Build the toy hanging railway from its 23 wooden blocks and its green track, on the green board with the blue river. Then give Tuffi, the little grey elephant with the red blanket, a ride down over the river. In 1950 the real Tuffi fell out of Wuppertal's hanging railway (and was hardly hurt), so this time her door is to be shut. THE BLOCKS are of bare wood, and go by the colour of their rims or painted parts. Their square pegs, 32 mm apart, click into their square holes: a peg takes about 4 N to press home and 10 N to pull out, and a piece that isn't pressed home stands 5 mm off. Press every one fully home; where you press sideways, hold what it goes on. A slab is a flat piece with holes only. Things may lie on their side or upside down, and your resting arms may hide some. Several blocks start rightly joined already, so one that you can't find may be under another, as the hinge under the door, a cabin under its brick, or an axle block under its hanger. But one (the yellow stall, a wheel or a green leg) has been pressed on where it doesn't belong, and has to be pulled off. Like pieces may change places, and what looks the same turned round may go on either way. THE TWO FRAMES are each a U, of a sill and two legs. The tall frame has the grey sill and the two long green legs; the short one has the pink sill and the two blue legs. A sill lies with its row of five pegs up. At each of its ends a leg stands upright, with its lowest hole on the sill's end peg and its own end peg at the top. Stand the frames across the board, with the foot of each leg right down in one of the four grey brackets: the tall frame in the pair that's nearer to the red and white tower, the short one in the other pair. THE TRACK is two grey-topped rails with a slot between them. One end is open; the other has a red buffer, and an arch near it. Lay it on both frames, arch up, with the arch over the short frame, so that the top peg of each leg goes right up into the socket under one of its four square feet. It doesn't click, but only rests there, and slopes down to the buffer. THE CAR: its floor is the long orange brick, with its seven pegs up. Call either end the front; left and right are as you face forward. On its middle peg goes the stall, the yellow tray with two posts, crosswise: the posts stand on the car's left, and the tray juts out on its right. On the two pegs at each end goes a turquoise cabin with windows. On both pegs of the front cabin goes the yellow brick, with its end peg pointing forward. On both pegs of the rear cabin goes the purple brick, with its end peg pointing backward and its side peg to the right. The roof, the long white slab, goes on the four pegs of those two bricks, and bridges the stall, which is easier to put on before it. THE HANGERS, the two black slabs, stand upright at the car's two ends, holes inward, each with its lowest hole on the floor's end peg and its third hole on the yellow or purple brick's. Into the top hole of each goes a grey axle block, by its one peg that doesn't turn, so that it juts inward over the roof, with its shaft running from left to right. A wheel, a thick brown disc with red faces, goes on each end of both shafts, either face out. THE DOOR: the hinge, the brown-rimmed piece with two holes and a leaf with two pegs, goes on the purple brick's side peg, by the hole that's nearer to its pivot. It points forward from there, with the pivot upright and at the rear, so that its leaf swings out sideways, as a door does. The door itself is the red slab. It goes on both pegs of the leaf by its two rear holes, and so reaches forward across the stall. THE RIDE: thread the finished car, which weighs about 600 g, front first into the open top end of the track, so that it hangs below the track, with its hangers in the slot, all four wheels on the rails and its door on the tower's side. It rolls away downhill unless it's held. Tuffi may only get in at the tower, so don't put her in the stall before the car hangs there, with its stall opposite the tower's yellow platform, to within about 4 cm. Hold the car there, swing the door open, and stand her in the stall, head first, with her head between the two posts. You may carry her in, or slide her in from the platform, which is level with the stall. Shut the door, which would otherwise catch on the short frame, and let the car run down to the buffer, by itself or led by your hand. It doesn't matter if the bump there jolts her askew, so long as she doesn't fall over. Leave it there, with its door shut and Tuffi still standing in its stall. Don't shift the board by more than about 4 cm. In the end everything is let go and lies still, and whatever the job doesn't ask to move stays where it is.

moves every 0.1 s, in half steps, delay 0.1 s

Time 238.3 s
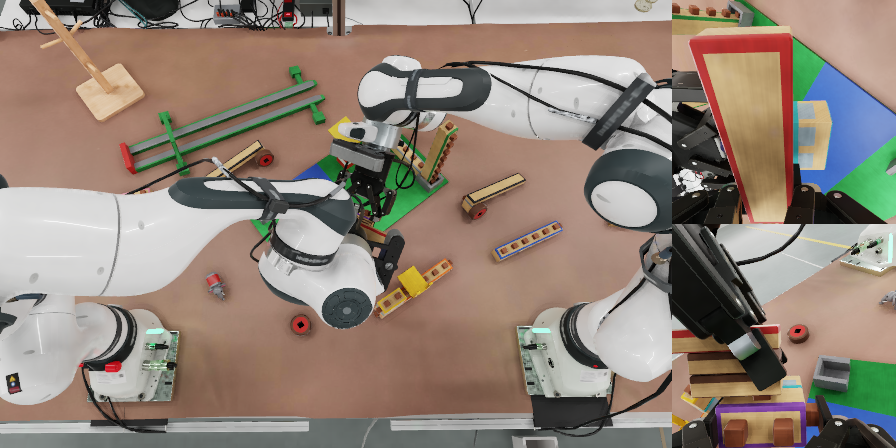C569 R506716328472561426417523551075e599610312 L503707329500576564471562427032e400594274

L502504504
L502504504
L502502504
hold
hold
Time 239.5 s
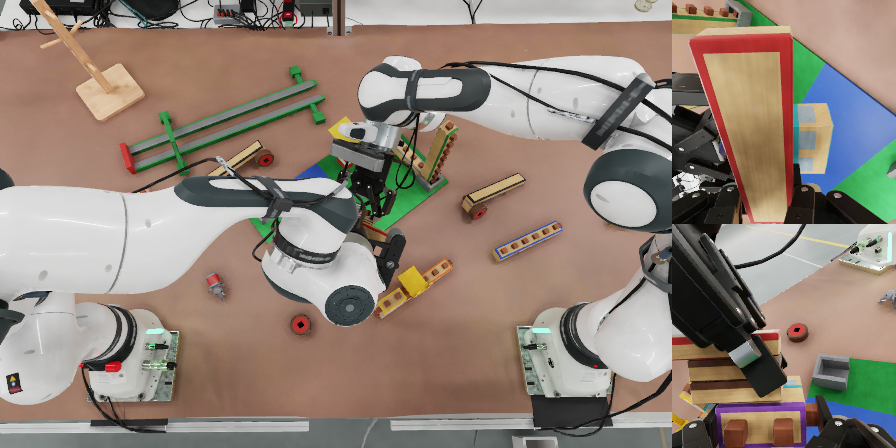C569 R506716328471561426417523551075e599610312 L503708330499577564471561426032e401595274

R486476486498502500490 L512516508502502496490
R486476486 L510516508
R486476486 L510516510504502496490
R486474486 L510514510504500498490
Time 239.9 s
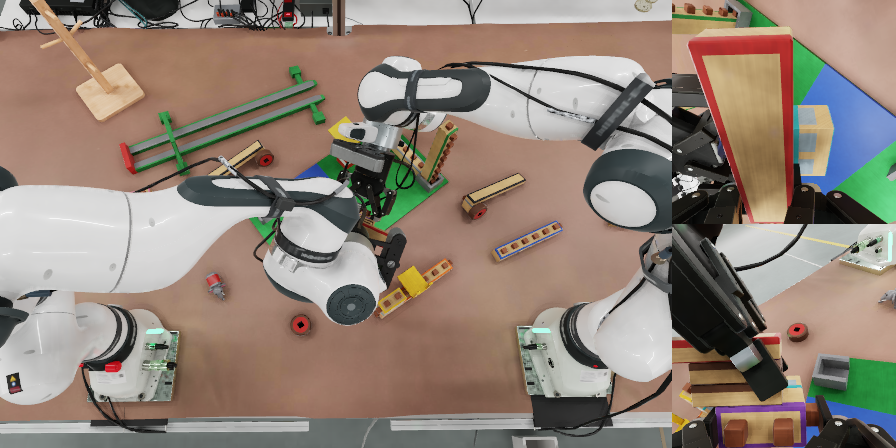C569 R506716328471561426417523551075e599610312 L504709330499577564472561426032e402595275

R484474486 L510512512
R484474486 L512512510
R484474486 L512510510502500500490
R484474486 L512512508
R484474486 L512512508500502498490
R488478488 L508508506
R492484492 L506502504
R492486492 L504500502
R496490496498500500490 L500496500
R498494498 L498492496
R500496498 L496490496
R502498500 L496488494
L496488494
L496488494
L496488494
L496488494
L496488494
L494488494
L494488496
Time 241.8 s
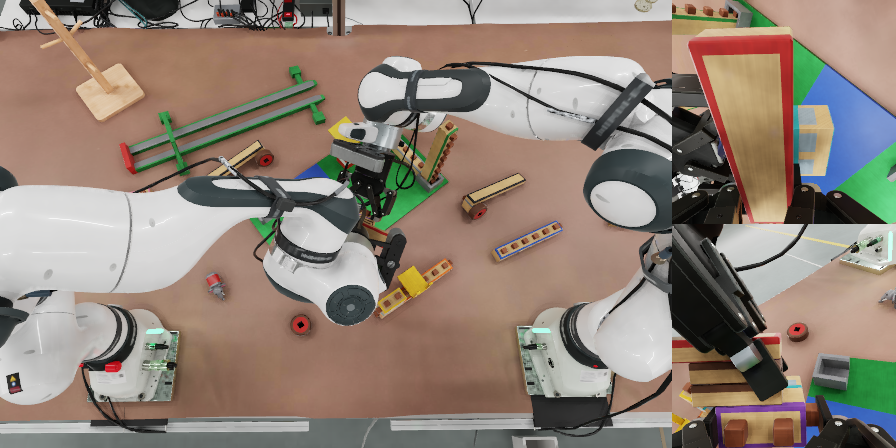C569 R506716328472561426417523551075e599610312 L504709330500577564472561426032e402595275

L494490496
R502502504 L496492498
R504506506 L498494500
R506508506
